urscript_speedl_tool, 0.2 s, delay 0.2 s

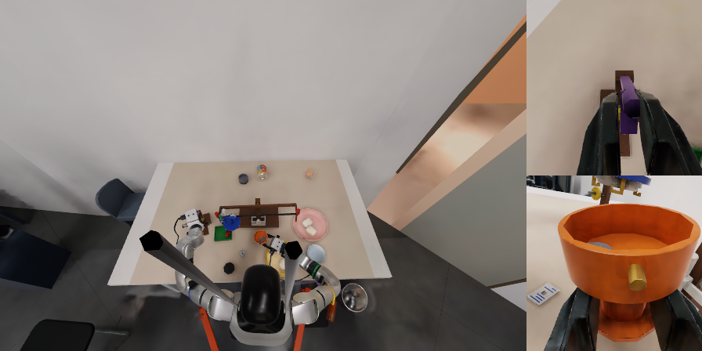R -11 963 375, -88 8 46, 43 -26 87, 32. L -328 882 455, -28 49 82, 95 -1 33, 12. Camera 1077, 0 78 63, 100 0 0

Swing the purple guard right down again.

speedl(in_tool([0.000, 0.000, 0.000, 0.00, 0.00, 0.00]), a=5) # right
rq_move(255) # right
speedl(in_tool([-0.059, -0.001, -0.009, -0.01, 0.63, -0.03]), a=5) # left
rq_move(228) # left
